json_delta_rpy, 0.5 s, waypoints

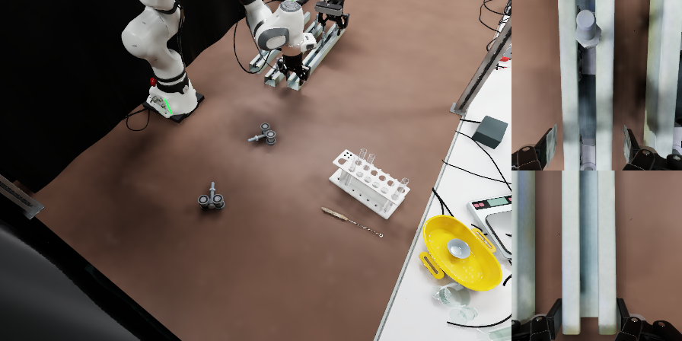R 355 -183 29, 0 17 -99, 100 1 0, 57. L 346 203 46, 0 0 -100, -100 -1 0, 70. Camera 843 -1145 870, -36 46 -81, 84 54 -7

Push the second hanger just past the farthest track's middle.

{"right": {"position": {"x": -0.2, "y": 0.0, "z": 0.0}, "grip": 0.37}, "left": {"position": {"x": 3.2, "y": -1.7, "z": -17.9}, "rotation": {"roll": -0.1, "pitch": -0.1, "yaw": 0.1}, "grip": 0.37}}
